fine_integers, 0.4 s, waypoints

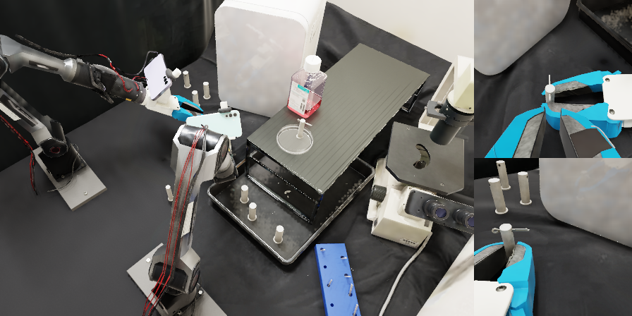R 428 77 19, 58 72 -38, 78 -63 0, 11. L 385 95 87, 68 -38 -62, -48 -88 1, 13. Camera -108 -562 904, 44 44 -79, 71 -71 0
42801,7712,1944,-20505,-9752,-13725,1102,38468,9483,8749,25593,-6460,12338,1288

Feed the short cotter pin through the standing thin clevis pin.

42789,7650,1937,-20439,-9860,-13788,0,38296,9930,8634,25765,-6272,12282,1372
